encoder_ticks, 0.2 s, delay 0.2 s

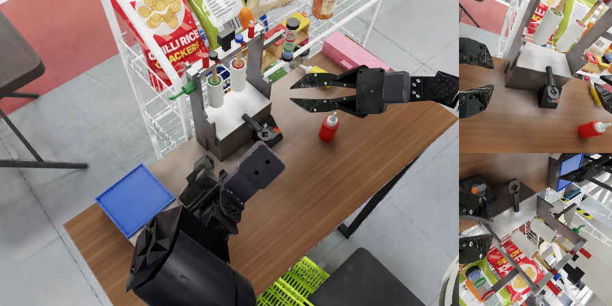R joints 15 -29 16 -129 24 24 23, 456 -94 166, 78 50 -37, 61 -52 60, 19. L joints -50 68 -76 -130 22 37 -8, 447 118 131, 53 -49 -69, -84 -18 -52, 26. Camera 178 310 774, 38 -31 -87, -65 -76 -1
2214,1723,2234,579,2322,2316,2315,19,1479,2822,1178,571,2303,2474,1963,26

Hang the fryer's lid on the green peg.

2291,1935,2146,639,2156,2190,2136,20,1374,2751,1081,703,1925,2197,1743,27
